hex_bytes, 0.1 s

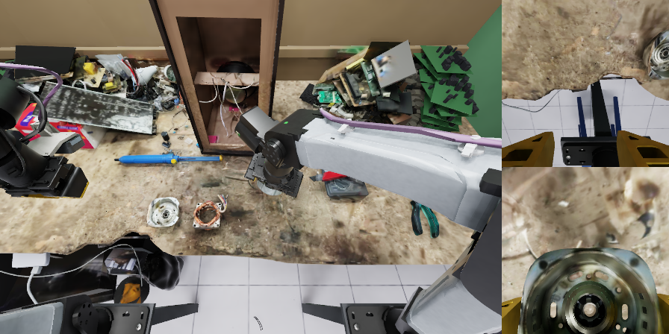R 54 477 255, 0 97 24, 93 9 -37, 75. L -365 376 176, 0 100 -1, 100 0 0, 37. Camera 556, 0 85 53, 100 0 0

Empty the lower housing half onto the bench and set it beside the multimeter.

7C47E17F17FF73F887A1C800800800800800800991
